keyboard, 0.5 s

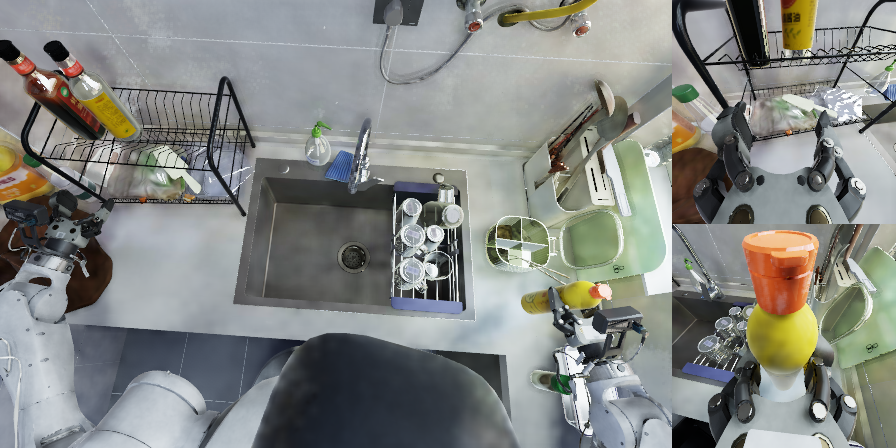R 484 717 96, -12 21 97, 99 1 12, 55. L -560 713 303, 20 10 98, 98 0 -20, 87. Camera 931, 0 95 32, 100 0 0

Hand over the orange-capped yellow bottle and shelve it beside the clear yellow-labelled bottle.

R> a25 r7 w7 q3 x40 L> d28 r4 s4 e4
